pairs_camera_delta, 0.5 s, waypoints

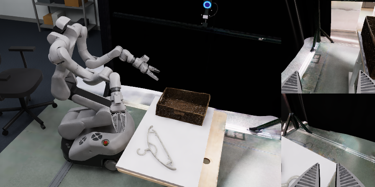R -124 223 1601, 13 95 -28, -99 10 -14, 34. L 149 -157 2257, 85 50 19, -15 56 -82, 118. Base. Camera 1272, 0 -83 -56

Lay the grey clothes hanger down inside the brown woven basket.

R: position x=+0 y=+0 z=+0 grip=+1 | L: position x=+0 y=+0 z=+0 | base forward=+22 left=+13 turn_left=+1.5
